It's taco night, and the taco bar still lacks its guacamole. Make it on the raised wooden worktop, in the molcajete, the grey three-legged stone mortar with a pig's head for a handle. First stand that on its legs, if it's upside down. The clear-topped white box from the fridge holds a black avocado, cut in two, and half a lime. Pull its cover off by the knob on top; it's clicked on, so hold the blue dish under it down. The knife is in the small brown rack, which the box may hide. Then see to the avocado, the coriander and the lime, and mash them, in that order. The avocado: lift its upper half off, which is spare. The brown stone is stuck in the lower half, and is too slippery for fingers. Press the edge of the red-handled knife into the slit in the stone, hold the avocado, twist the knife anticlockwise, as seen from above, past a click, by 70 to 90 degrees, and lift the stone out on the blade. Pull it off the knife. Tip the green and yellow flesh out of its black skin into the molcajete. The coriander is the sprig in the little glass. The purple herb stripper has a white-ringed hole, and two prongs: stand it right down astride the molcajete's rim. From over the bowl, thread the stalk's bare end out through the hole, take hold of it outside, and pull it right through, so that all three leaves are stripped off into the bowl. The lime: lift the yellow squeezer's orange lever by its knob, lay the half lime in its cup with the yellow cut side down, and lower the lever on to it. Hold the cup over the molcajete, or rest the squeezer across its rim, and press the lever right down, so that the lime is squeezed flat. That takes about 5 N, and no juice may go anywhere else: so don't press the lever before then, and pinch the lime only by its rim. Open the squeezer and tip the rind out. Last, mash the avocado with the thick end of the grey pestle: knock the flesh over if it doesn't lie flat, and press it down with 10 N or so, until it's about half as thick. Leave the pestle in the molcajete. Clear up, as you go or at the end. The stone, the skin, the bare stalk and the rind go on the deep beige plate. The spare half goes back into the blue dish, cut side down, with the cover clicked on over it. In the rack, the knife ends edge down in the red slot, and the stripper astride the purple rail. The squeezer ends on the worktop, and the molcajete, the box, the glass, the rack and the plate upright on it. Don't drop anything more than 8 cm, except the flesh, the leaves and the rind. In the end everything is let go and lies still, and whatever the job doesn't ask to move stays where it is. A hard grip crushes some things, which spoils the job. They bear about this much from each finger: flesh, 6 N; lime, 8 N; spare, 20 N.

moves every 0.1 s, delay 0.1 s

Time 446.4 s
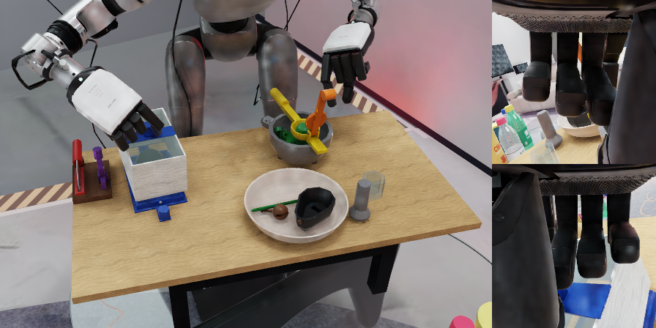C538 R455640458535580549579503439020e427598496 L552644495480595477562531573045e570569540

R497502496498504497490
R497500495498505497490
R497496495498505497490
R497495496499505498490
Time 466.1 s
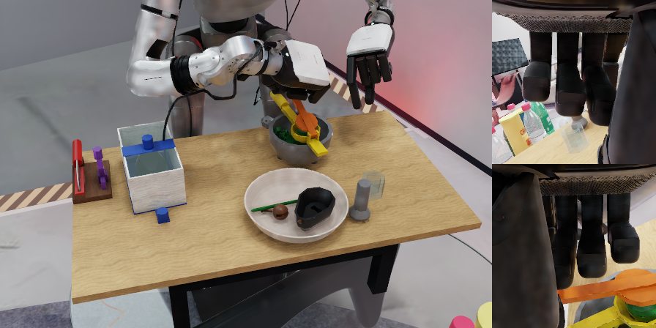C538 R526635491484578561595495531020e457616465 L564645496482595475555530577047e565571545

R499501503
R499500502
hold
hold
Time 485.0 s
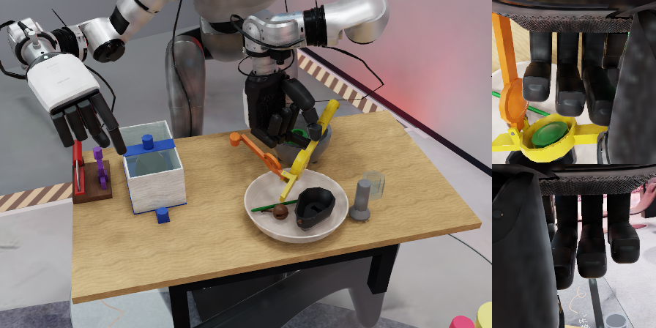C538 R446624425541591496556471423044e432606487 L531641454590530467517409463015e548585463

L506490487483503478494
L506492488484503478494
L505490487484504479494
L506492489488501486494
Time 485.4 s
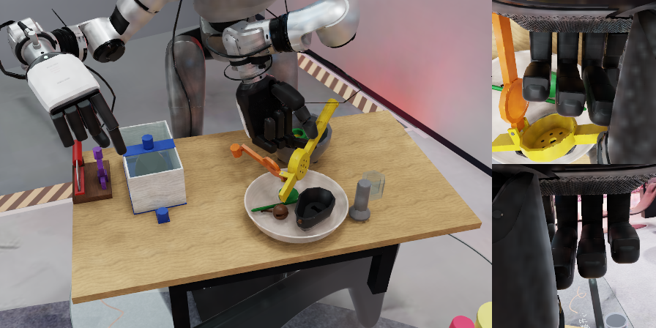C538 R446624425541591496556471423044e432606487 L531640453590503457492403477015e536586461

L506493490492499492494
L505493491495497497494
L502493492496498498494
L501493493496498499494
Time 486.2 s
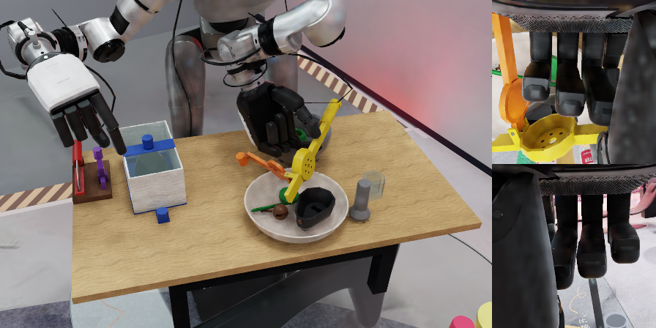C538 R446624425541591496556471423044e432606487 L532639451590491457483403485015e531586461

L499499499
hold
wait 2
L500501499503498507494
L499502498506495514494
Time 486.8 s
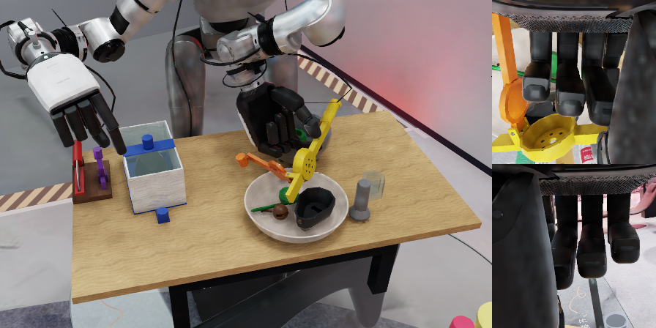C538 R446624425541591496556471423044e432606487 L532638451590491458483403485015e531585461

L497504499509494520494
L493505499509495521493e523472494
L492505500510495522493e524472497
L493505501510494521493
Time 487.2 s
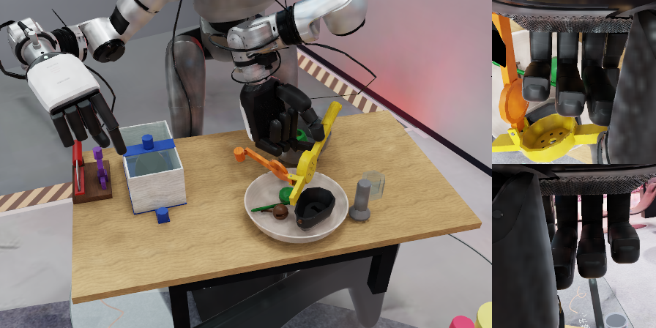C538 R446624425541591496556471423044e432606487 L533639449593513465505403477015e540579459

L496507504511493521493
L492505501510495522493
L491504498509495522493
L491503496508495522493
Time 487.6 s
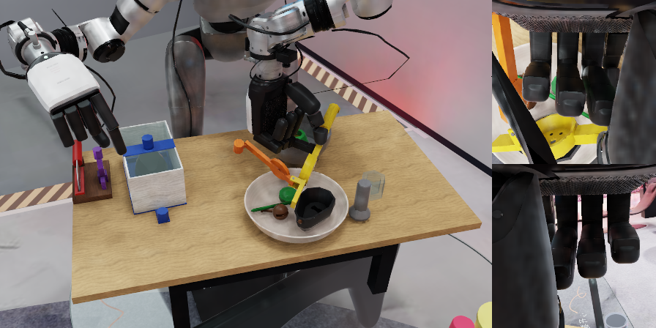C538 R446624425541591496556471423044e432606487 L533641450589541479533412466015e552572461

L492502495508494522493
L492502495508494522493
L490501496507493521493
L486499496506493522493
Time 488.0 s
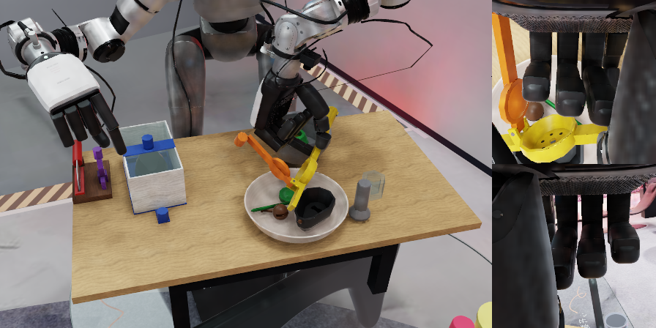C538 R446624425541591496556471423044e432606487 L533642449579560489552424462015e560570465

L478495497502490521493
L471492498499488521493
L465493498497486520493
L462495500497486521493
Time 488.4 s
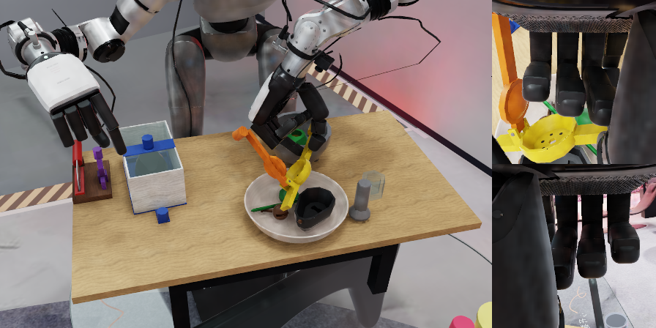C538 R446624425541591496556471423044e432606487 L527642449563577501574440470015e566572469

L462498500497485522493
L464499498496485522493e510521513
L464500495495485521493e508523513
L464499493494485520493
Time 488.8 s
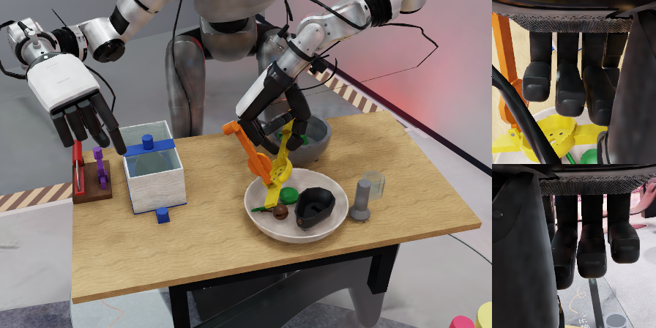C538 R446624425541591496556471423044e432606487 L516645452544589511589458484015e569577474

L464499491493485520493
L464501493493485521493
L464502493493485521493
L464502492493485521493
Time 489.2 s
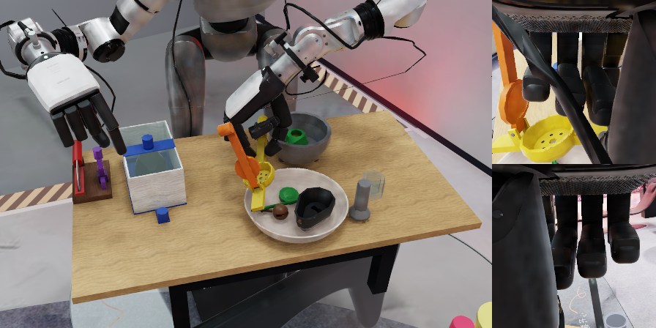C538 R446624425541591496556471423044e432606487 L508648453526596514597474501015e569586478

L465504491492485521493
L465507493493486520493
L468513492493485519493
L471516492493486518493
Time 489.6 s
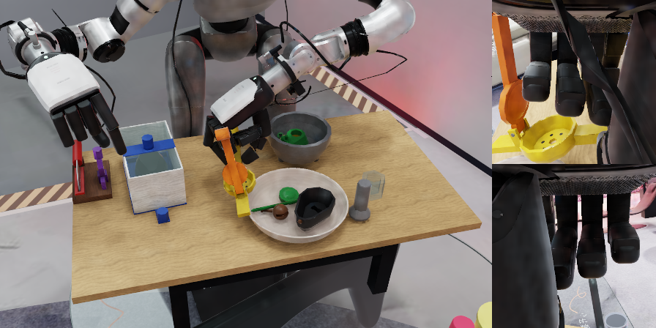C538 R446624425541591496556471423044e432606487 L497654453502599513598495520015e567596483

L479510492493490514493
L486510493494494509493
L489510496495497507493
L490508497496498506493
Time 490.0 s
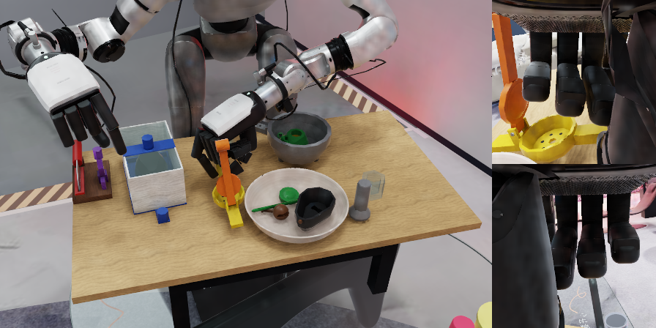C538 R446624425541591496556471423044e432606487 L490662452487599509594509532015e562605488

L492506498496499504493
L493505500497500503493
L493503501497501503493
L494502501498502503493
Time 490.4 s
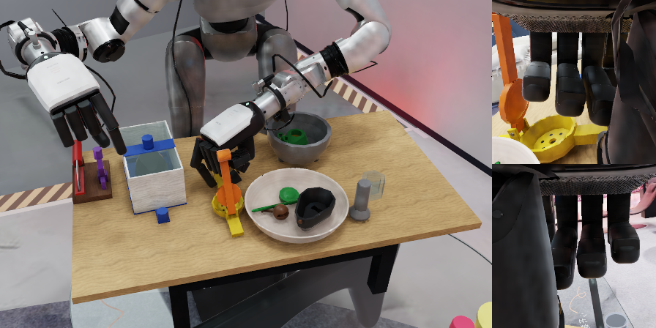C538 R446624425541591496556471423044e432606487 L490666452486599507593511534015e560607490

L493501501498502503493
L493503503498502503493
L494502504
L495503504
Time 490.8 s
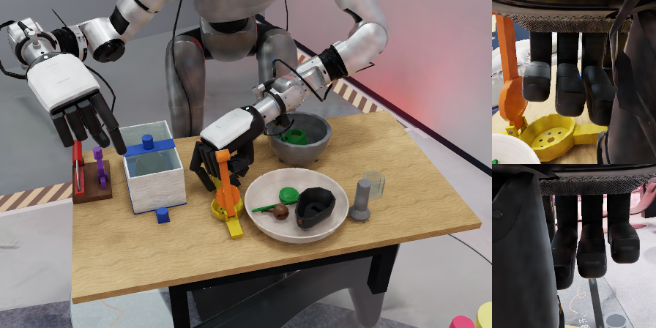C538 R446624425541591496556471423044e432606487 L489667451484599505593513533015e559608490

L495506505
L496506505
L500500500
L500500500500500500493
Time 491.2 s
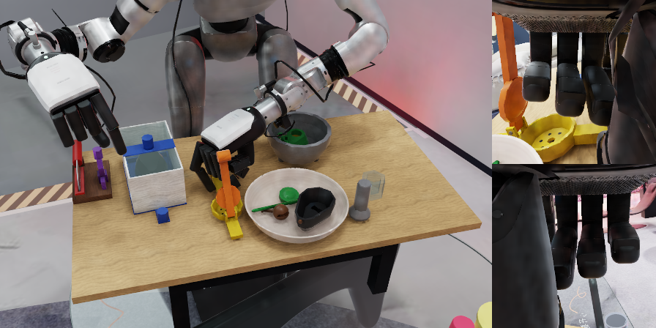C538 R446624425541591496556471423044e432606487 L490667450484599504593514533015e559608490

L499497500
L496495501
L495488500
L497491502
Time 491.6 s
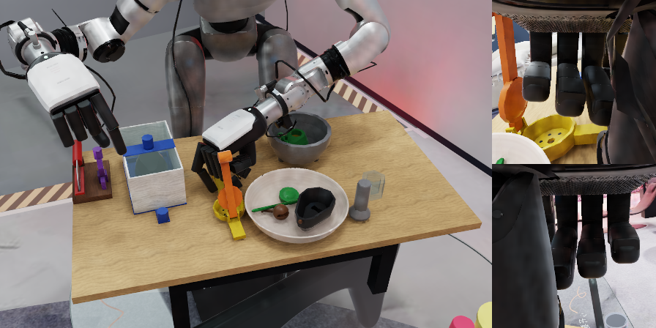C538 R446624425541591496556471423045e432606487 L490667450486599505594512533015e560607489

L495491503
L494492501499501503493
L494493501499501503493
L494493501499501503493
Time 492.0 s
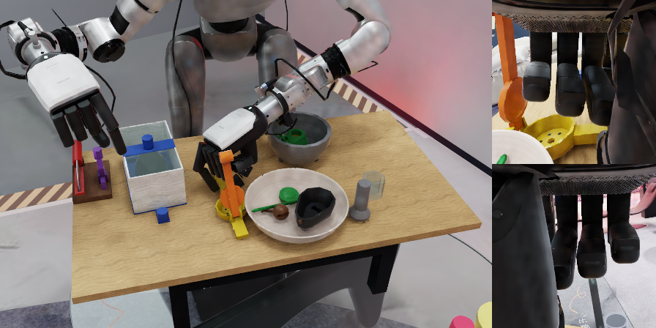C538 R446624425541591496556471423045e432606487 L491667450486599506594511533015e560607489

L492493501499501503493
L492495501
L492497501
L493499501
L493500500
